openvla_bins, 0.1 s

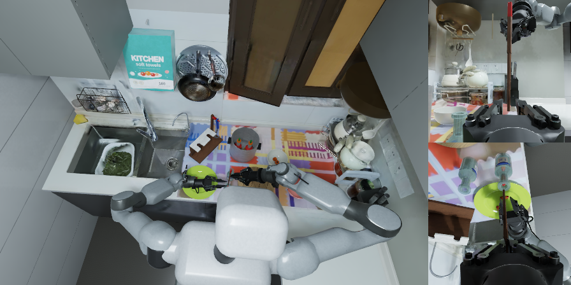R 91 176 1176, -73 11 67, -34 80 -50, 7. L 61 233 1277, 99 -1 -17, -8 84 -54, 24. Camera 1349, 2 -52 -85

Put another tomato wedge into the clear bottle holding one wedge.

128 128 128 128 128 128 0 129 121 116 128 128 129 73
